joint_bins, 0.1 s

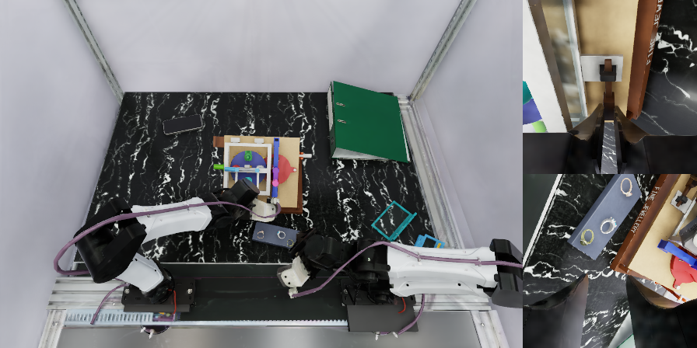R joints 78 48 25 -27 14 -59, 116 -94 104, 38 57 -73, 59 46 66, 40. L joints -52 86 42 -13 -18 49, 263 100 67, 56 -22 -80, -81 2 -58, 10. Camera -178 10 968, 51 1 -86, 0 -100 -1

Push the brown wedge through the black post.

128 128 128 128 128 128 118 127 128 128 128 128 127 0
